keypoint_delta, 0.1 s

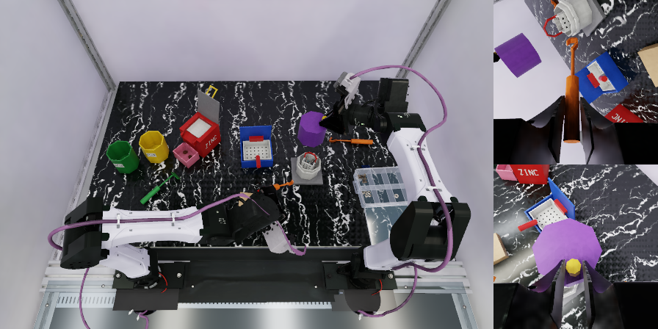R 216 699 555, -75 41 51, 56 -1 83, 15. L 58 761 359, 58 59 56, -56 79 -25, 16. Camera 952, -1 86 51, 100 1 0

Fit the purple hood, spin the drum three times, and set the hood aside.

R507514486500495497481497474 L500500500509488504491512496
